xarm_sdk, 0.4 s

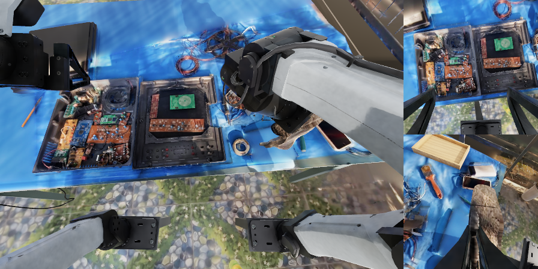R 276 -223 193, 24 -72 -65, -86 -47 21, 10. L 272 269 311, 47 -1 -88, -3 -100 -1, 98. Camera 56 0 541, 42 1 -91, 1 -100 -1
right.set_servo_cartesian([275.9, -223.5, 193.4, 162.3, -46.9, -48.0])
right.set_gripper_position(83)
left.set_servo_cartesian([271.6, 268.9, 311.2, -179.5, -28.1, -2.0])
left.set_gripper_position(850)

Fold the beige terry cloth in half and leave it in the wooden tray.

right.set_servo_cartesian([280.3, -225.2, 209.8, 164.0, -49.6, -48.1])
right.set_gripper_position(0)
left.set_servo_cartesian([271.7, 268.9, 311.2, -179.5, -28.1, -2.0])
